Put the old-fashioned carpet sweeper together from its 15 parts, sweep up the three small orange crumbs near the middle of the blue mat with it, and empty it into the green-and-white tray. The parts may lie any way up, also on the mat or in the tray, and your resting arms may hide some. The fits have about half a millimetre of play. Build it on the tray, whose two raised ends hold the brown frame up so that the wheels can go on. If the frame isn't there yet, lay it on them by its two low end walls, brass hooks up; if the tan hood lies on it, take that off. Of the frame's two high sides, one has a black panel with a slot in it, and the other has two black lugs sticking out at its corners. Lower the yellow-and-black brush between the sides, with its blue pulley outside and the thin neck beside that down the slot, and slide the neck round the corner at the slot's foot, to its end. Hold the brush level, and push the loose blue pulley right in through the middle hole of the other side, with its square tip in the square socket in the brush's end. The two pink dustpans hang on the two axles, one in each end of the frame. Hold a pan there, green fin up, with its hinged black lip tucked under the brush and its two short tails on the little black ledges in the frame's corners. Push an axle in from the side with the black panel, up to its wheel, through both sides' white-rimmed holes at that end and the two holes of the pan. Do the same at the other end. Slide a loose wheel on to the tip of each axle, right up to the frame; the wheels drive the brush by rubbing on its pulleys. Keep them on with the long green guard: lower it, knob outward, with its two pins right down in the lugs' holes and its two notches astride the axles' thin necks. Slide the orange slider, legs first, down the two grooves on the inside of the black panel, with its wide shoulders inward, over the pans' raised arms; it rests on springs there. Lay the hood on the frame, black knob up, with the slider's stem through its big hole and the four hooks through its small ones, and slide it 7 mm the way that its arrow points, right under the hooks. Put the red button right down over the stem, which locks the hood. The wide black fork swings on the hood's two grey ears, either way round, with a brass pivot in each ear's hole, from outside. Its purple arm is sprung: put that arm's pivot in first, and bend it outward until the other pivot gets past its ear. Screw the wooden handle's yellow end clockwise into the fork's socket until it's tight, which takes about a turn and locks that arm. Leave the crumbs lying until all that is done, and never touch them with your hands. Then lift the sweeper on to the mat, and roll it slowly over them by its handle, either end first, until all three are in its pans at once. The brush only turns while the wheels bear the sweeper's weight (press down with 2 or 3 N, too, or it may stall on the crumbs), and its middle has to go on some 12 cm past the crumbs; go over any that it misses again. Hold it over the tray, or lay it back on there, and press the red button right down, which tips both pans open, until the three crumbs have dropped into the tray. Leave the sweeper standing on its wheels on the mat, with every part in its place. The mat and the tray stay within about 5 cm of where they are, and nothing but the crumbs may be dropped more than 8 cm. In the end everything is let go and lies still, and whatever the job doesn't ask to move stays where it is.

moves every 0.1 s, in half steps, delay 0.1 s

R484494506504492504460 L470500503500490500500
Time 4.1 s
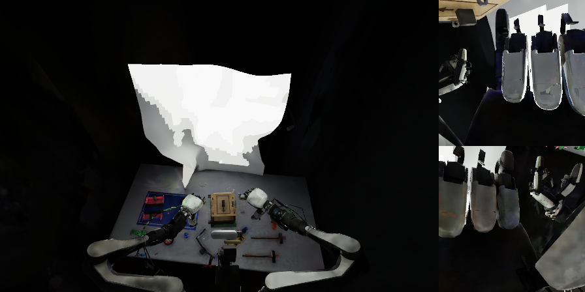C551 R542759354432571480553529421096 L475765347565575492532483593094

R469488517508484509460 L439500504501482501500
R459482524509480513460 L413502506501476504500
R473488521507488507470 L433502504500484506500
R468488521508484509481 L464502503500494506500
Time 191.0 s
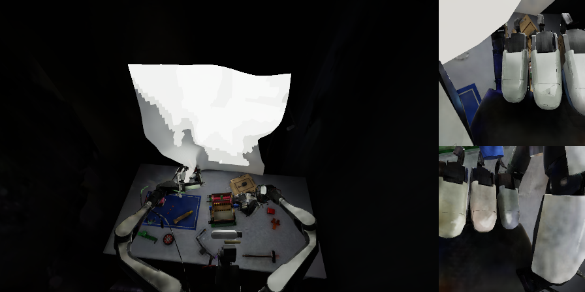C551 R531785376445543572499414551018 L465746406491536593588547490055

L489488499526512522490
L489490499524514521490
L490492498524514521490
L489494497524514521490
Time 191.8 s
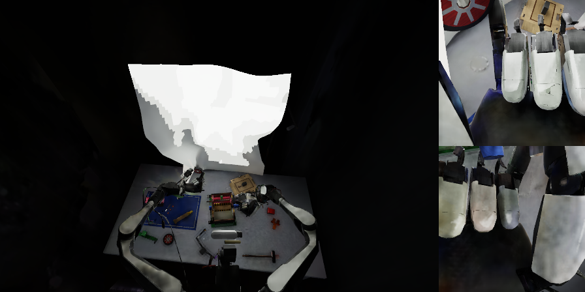C551 R531785376445543572499414551018 L473748401513502599566574490055

L491504490523516522490
L491506487523518522490
L488510487522518521490
L488512487522518521490
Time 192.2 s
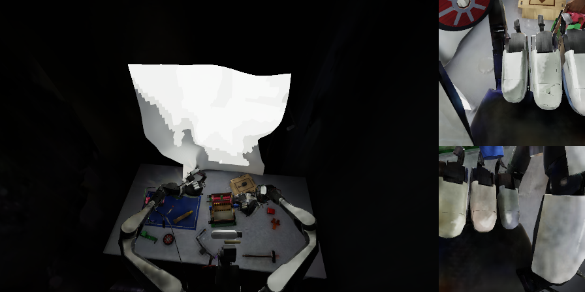C551 R531785376445543572499414551018 L476750398528491596554584492055

L487514485522518521490
L488516484522518521490
L485518484520518519490
L484520482519520521490
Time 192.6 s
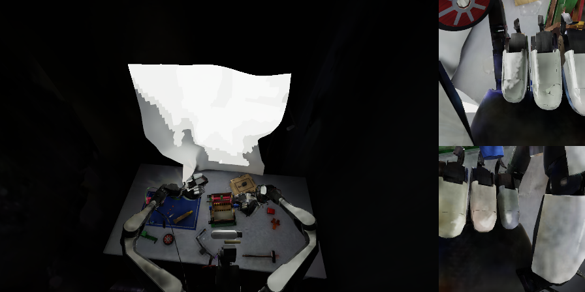C551 R531785376445543572499414551018 L480755392546483587540591497055

L482522484519520521490
L481522482519520521490
L480526481519520521490
L478526479519522521490
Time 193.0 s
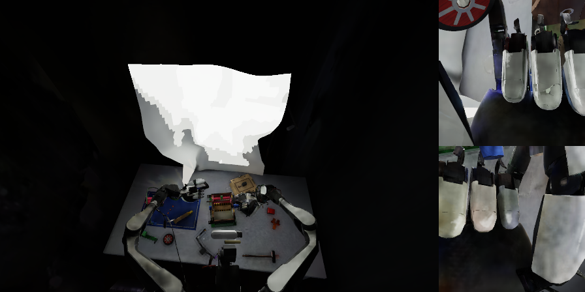C551 R531785376445543572499414551018 L482762385565479573526597504055

L475528482519522521490
L474530483517522519490
L471532480517522519490
L471534480516522521490
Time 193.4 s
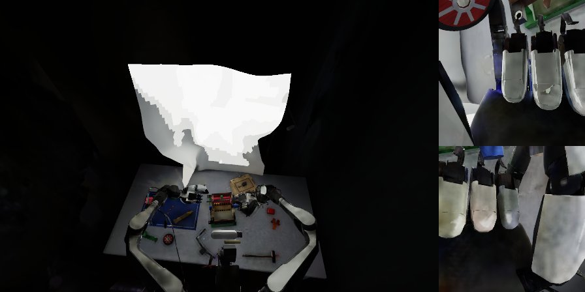C551 R531785376445543572499414551018 L482770379581481555514598513055

L468536480516522521490
L467534481515522519490
L469520493508512512490
L469514499507508510490
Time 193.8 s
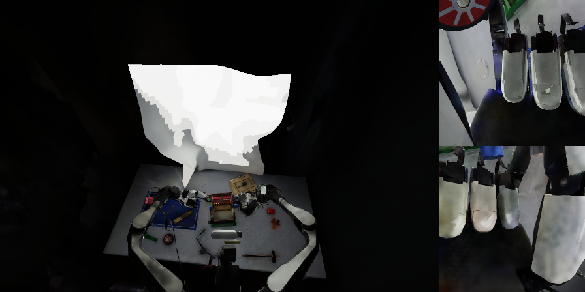C551 R531785376445543572499414551018 L480778373591487540505598519055

L469514499508508509490
L469514499508506509490
L469518496505506512490
L473514494504506510490
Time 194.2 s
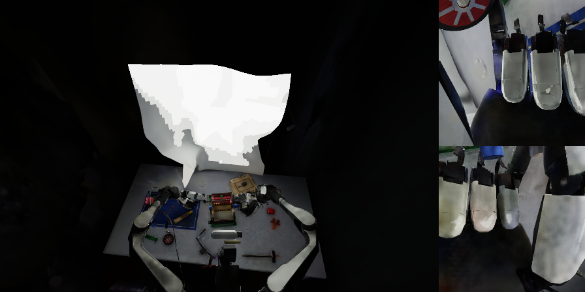C551 R531785376445543572499414551018 L478783371595492531500597523055

L476498506
L478494509503500503490
L483496508504500504490
L487498506507502505490
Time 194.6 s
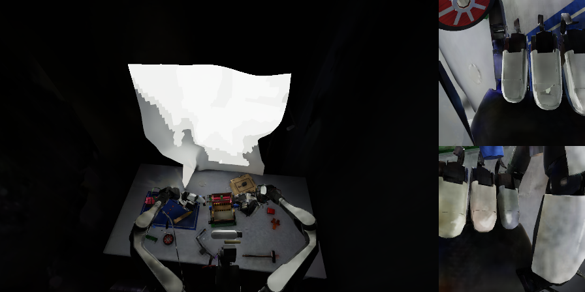C551 R531785376445543572499414551018 L478785369596494527499597524055

L488498505507502505490
L485494508
L483490510
L480488513
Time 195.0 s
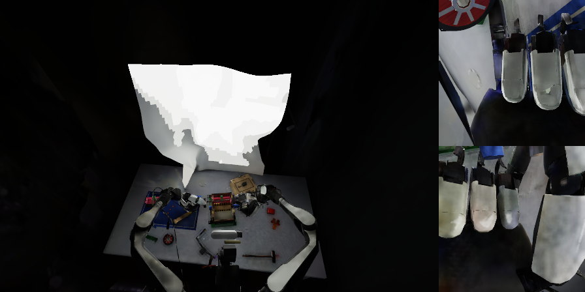C551 R531785376445543572499414551018 L479787368597496524498597526055

L478488515
L478488515
L477488513
L483490510
L487492509
L493494507
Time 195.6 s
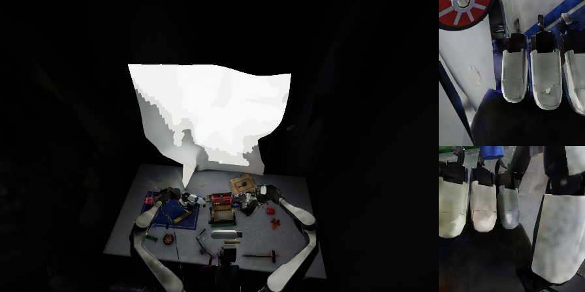C551 R531785376445543572499414551018 L478786369597496525497596526055

L499498501
hold
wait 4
L500502497499498501490
L506502497
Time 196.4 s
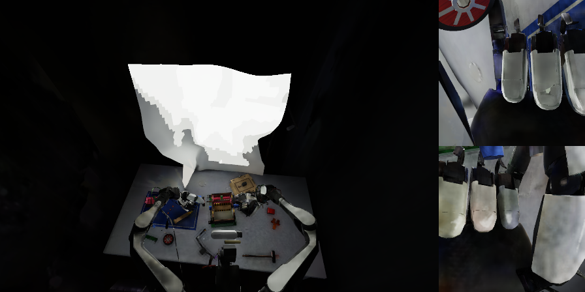C551 R531785376445543572499414551018 L477785370596496526497596526055

L511502498
L510502499
L508500500
L504498502
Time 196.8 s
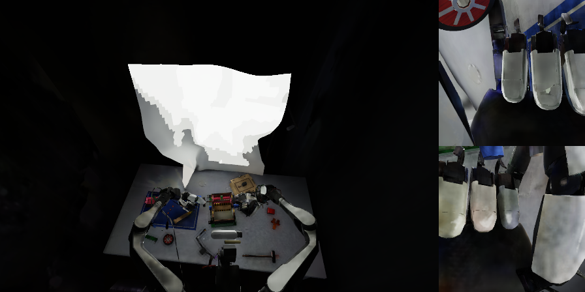C551 R531785376445543572499414551018 L478786369596497526496597526055

hold
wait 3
L506500500
L510500499
L511500501
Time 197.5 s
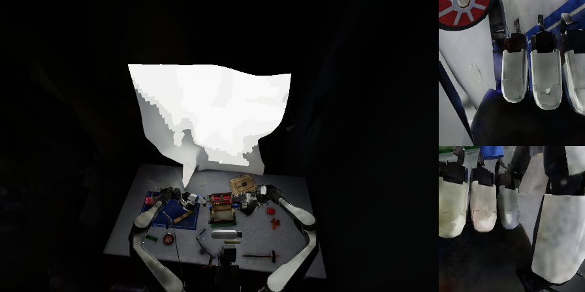C551 R531785376445543572499414551018 L479785369596497527496596526055

L514500501
L514500501
L516500499
L510500499
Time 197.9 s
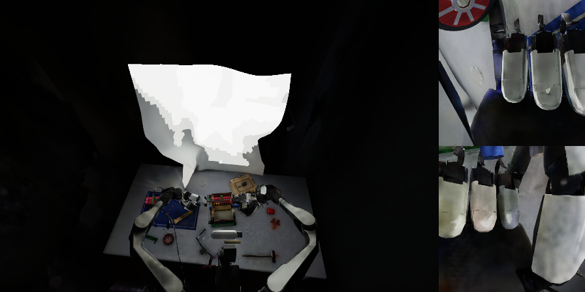C551 R531785376445543572499414551018 L481785370596497527496596526055

L506500500
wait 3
L501500501
L503500503
L504500504
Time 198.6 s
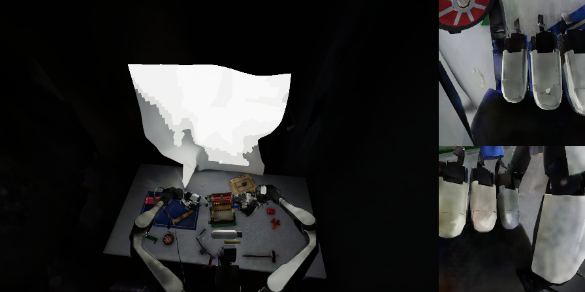C551 R531785376445543572499414551018 L482786369597497526496596526055

L504500504
L510500502
L515500502
L518500502499500499490
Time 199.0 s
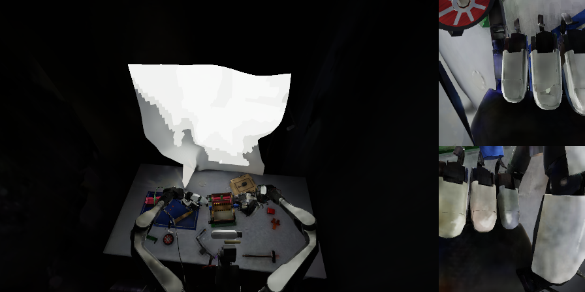C551 R531785376445543572499414551018 L483786370597497526496597526055

L515500502
L515500502
L513500502
L515500502
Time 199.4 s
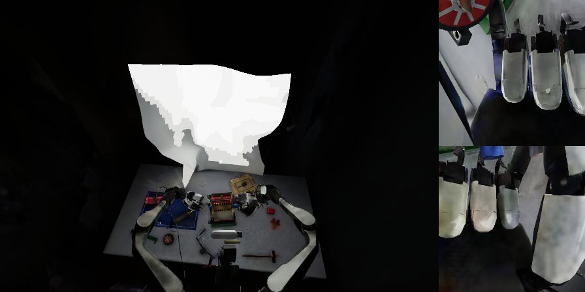C551 R531785376445543572499414551018 L486786370597497526497597525055

L513500502
L508500500
L504500502
hold
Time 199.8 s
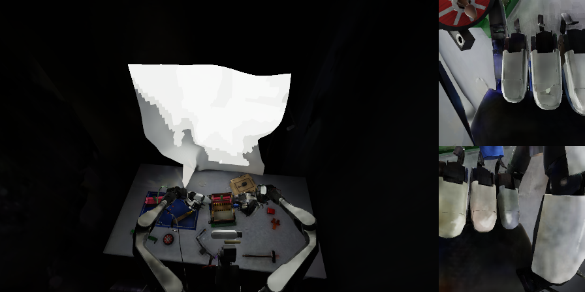C551 R531785376445543572499414551018 L487786370596497526497597525055

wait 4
L503500500501500499525
L501500501501500499525
L501500501500500500521
L499500496499500501512
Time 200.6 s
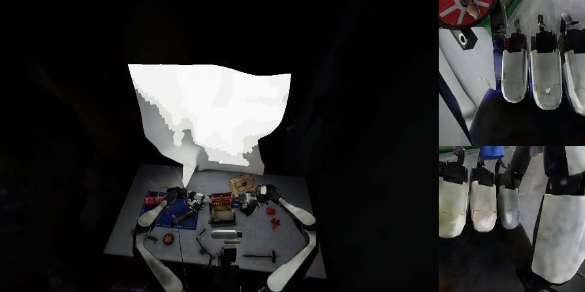C551 R531785376445543572499414551018 L488786371596496526497596526066

L496500496499500501508
L494500497500502500506
L496500498500500500505
L496500501499498501505
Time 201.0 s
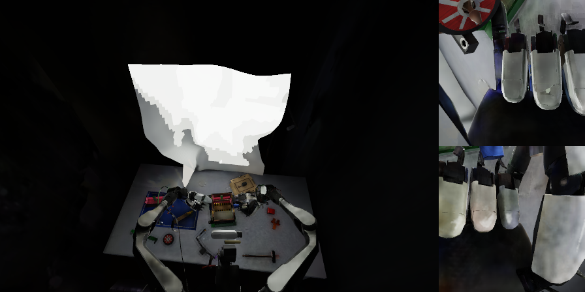C551 R531785376445543572499414551018 L488785370596496526498597526069

L497500500500500500505
L499502499500502500505
hold
hold
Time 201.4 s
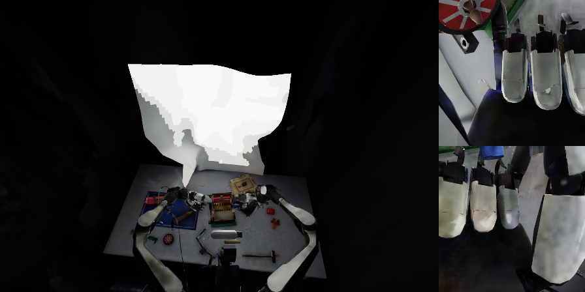C551 R531785376445543572499414551018 L488785370596496526497597525070

hold
hold
L480500499
L465500497
L459502499499496501500
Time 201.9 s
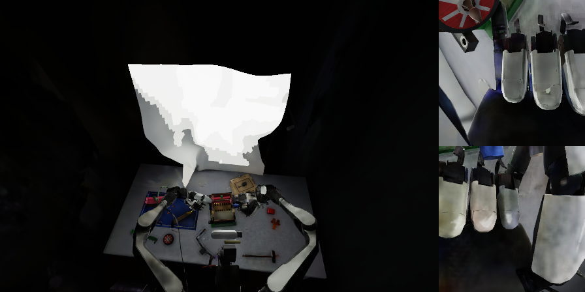C551 R531785376445543572499414551018 L487785370597495525499597526070

L463504501
L470502500
L476500497
L479502498
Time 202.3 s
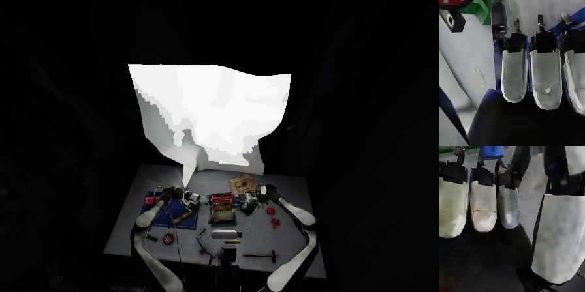C551 R531785376445543572499414551018 L482785370596496527497597525070

L477502499
L479502500
L480500499
L483500499
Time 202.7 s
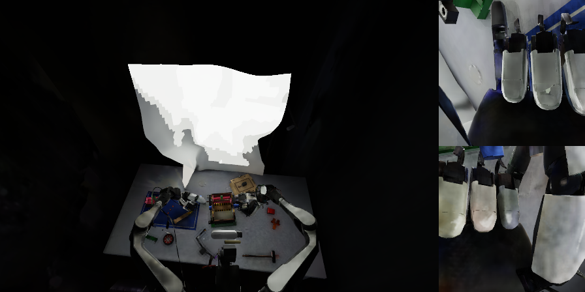C551 R531785376445543572499414551018 L478785370596496527497597525070

L489502499
L492502500
L496502498
hold
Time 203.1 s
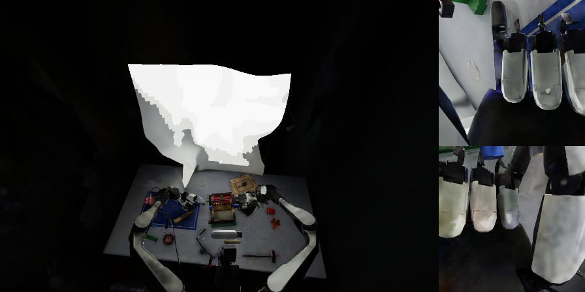C551 R531785376445543572499414551018 L477785370596496527497597525070

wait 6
R499500499500498500520
R500500500500498500520
R500500500500500500516
R500502500500498500509
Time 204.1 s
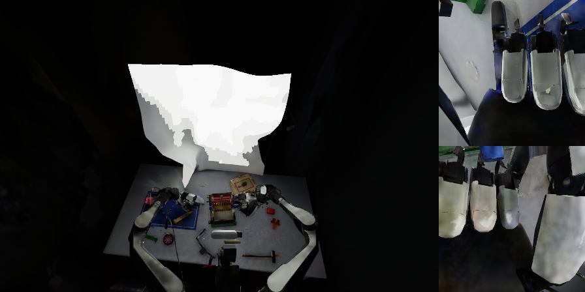C551 R530784376444542572499414550025 L476785369596496527497597525070

R501502499500498500507
R501502499499500499506
R501502499499500499505
R503502497
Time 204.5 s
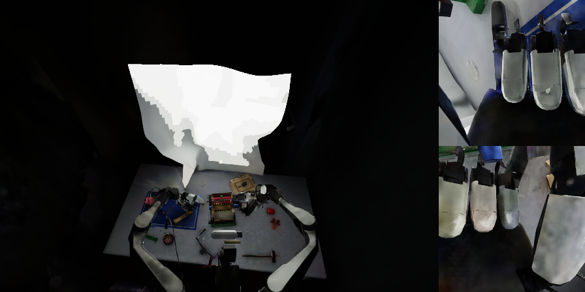C551 R530784377444542572499414550027 L476786369596496527497597525070

hold
R500502497
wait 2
R531500501 L484490503501498510462
R561500504 L469482507499494520462
R577500508497504497500 L459472508502496523472
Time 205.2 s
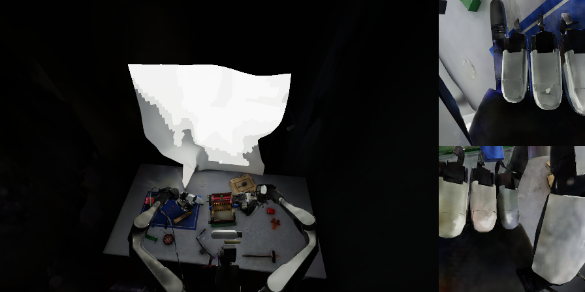C551 R531784376442541570500414550027 L474786369596501528492597524056

R589498497495506494512 L456470511503494521488
R583490478493504495512 L454474509502494523500
R575488470492504497510 L457478506500496524500
R568488459490504495507 L459478508502496523500
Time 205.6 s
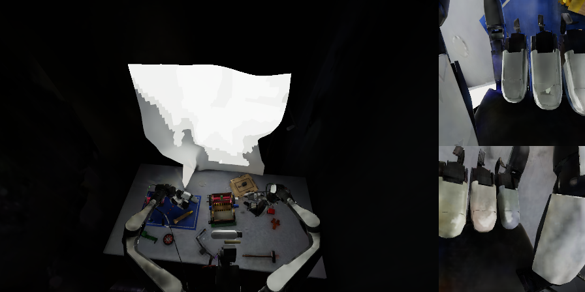C551 R547782374445545570499416554033 L464782371592519533473593523036

R566486454490504495506 L460480509502494523500
R565486449489502497505 L459482508500494521500
R564486445487502495505 L459482508499494523500
R564488445487504495505 L459484508500492524500
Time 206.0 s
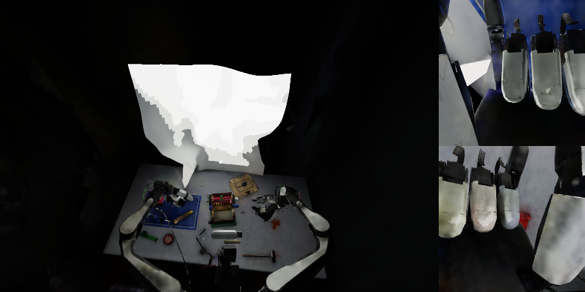C551 R558780365447551567498420560035 L456779373586534537457588521036

R559488443487504495500 L461486508500494524500
R559490441487504495500 L463488507499496523500
R557490438486504494500 L464488508500494521500
R557492438486504494500 L466490510500494521500
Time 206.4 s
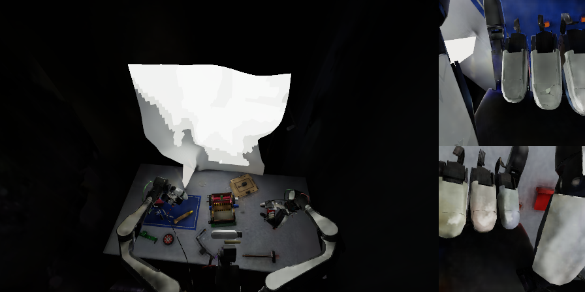C551 R567778356449557565498424565036 L449778374579546540444581518036

R553492436486502494500 L463490510499494523500
R551496434486504494500 L460492509500492524500
R548496434485504495500 L458492511500492524500
R546498431483504494500 L461494508499494523500
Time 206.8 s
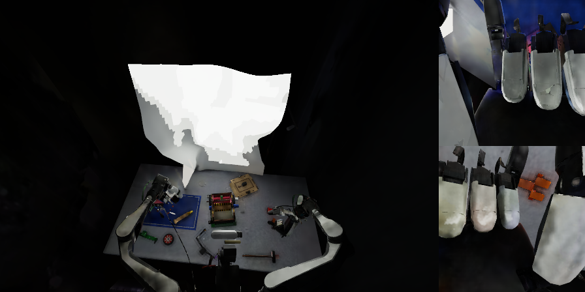C551 R576777344452564560498431572036 L439777375568559544430570515036

R543500428483504491500 L464496511499492523500
R539500427483504491500 L464496511499492523500
R532504425482504492500 L463498510499494523500
R526506422479504492500 L463500510500494524500
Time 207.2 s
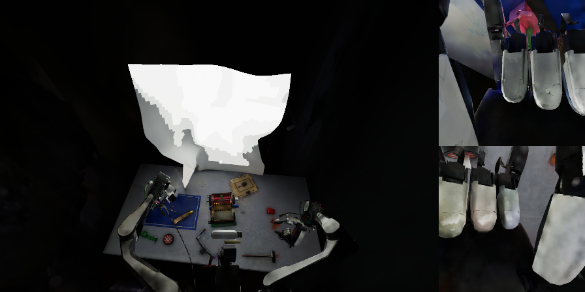C551 R584777329456572553498440580036 L430776377554570547418556510036

R525508420479502492500 L461502508500494524500
R515510419480502493500 L461504508497494524500
R508516420481504491500 L461504508497492524500
R500516419479504492500 L460506509500492524500
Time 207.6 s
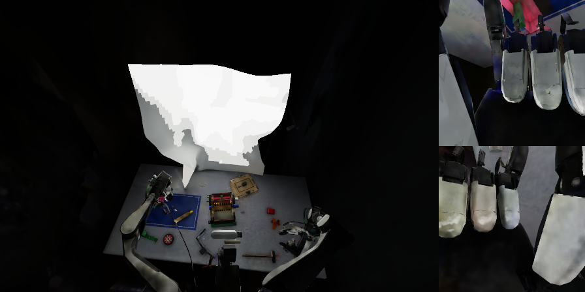C551 R587779315461580545497450587036 L422777378539578549409542505036

R484518423482504495500 L461506508500494524500
R471524429482504495500 L461508508497494524500
R464526433483504496500 L463508507497492524500
R471516456489500499500 L478506506498496515500
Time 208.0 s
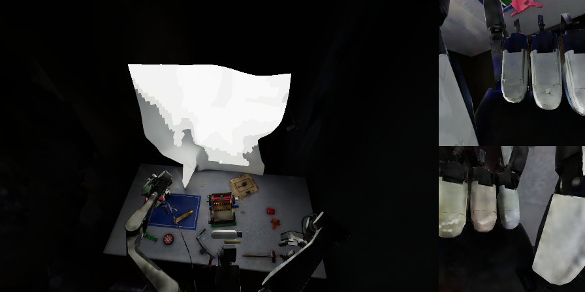C551 R584783304465586538498459591036 L414777380526583550404529501036

R485506478 L474508507499496517500
R496500493 L466510510500494521500
L461512508499492523500
L480510502498496513500
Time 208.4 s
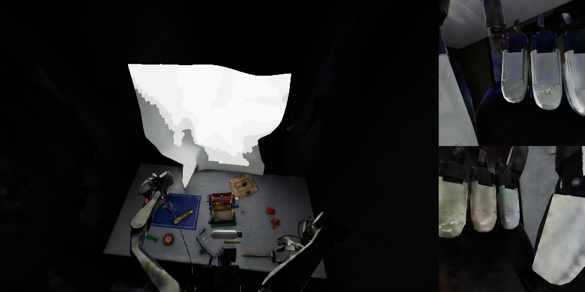C551 R581784299465587533498464593036 L408779381513585551401516497036

L487510504499498511500
L486508505499498511500
L484508506499498511500
L486508505498498510500
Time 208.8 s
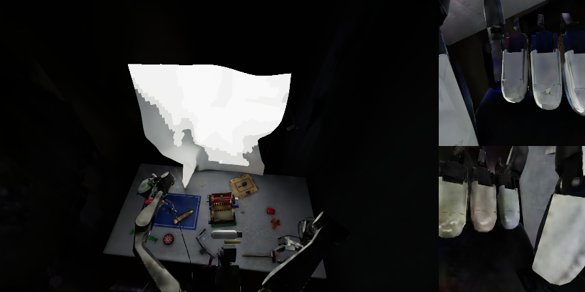C551 R581784299465587533498464593036 L404780381505586550400508495036

L488508505500498508500
L491508505500498508500
L490508504500498508500
L491506505501498507500
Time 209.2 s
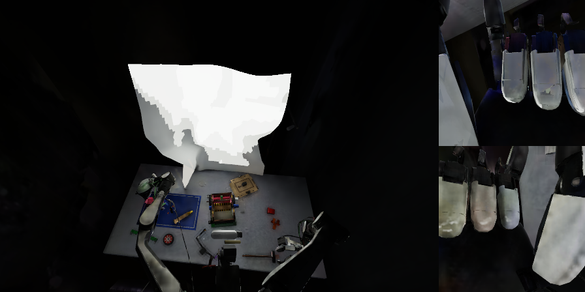C551 R581784299465587533498463593036 L401781382499587550400503493036

L496504504
hold
hold
hold
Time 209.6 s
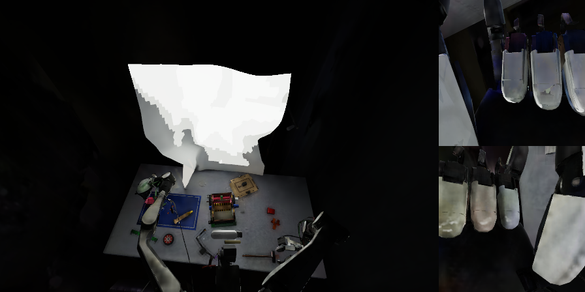C551 R581784299465587533498463593036 L400782382496586550400500492036

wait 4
R500518500500500500496 L500516500500500500494
R501530501 L501530499500500500494
R501536501 L501536499499500501495
R500530500 L504532499
R500526500 L503526500
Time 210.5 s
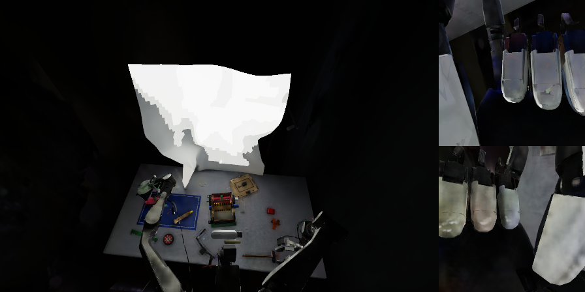C551 R581789300465587534498463593036 L399787382495586550400499492031

R500520500 L503520500
R501518499 L501516499499500499495
R501516499 L501516499500500500495
R501518499 L501516501
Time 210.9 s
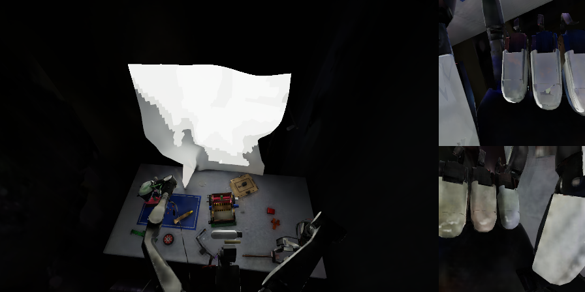C551 R581792300465587534498463593036 L400791382496586550400499492028

R499516499 L501516499
R499512499500502500466 L503510500499500499475
R500506500500502500466 L501506499499500499475
R500502497500500500479 L500504500500500500485
